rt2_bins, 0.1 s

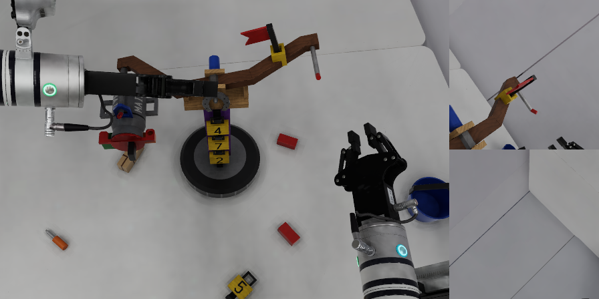R 355 -246 289, 98 -14 -11, 2 68 -73, 19. L 404 -33 368, 6 -95 -32, -60 -29 75, 30. Camera 93 -28 799, 46 -5 -89, -11 -99 0

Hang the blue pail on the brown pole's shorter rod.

0 115 118 113 94 142 121 179 128 128 128 128 128 128 141
